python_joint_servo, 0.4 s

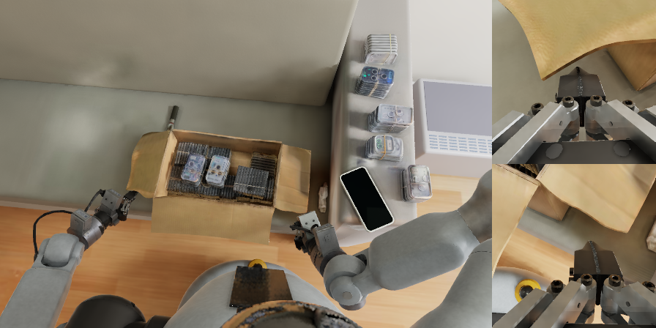R joints -160 -53 58 132 92 23 60, 268 -106 140, 49 24 -84, 43 -90 0, 0. L joints -76 45 139 -89 -30 -7 28, 328 407 72, 73 -36 -58, -44 -90 0, 0. Camera 116 33 1101, 31 3 -95, 10 -100 0
right.servo_j([-2.801, -0.920, 1.016, 2.296, 1.608, 0.402, 1.055])
right.gripper.move(0.000)
left.servo_j([-1.335, 0.793, 2.429, -1.562, -0.515, -0.129, 0.493])
left.gripper.move(0.000)

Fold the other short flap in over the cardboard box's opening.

right.servo_j([-2.841, -0.976, 0.993, 2.219, 1.611, 0.453, 1.033])
left.servo_j([-1.300, 0.773, 2.390, -1.614, -0.536, -0.086, 0.494])
